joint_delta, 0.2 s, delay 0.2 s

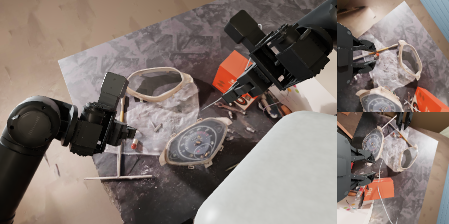R joints -53 -70 50 -133 -157 50 -81, 319 -195 167, 22 13 -97, 29 -95 -6, 34. L joints -57 43 -56 -107 122 82 57, 391 106 80, 20 -24 -95, -75 -67 1, 30. Camera 167 76 772, 28 -15 -95, -47 -88 0

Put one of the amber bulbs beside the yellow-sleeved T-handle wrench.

R478460561409442358422501 L326430197613742385653500
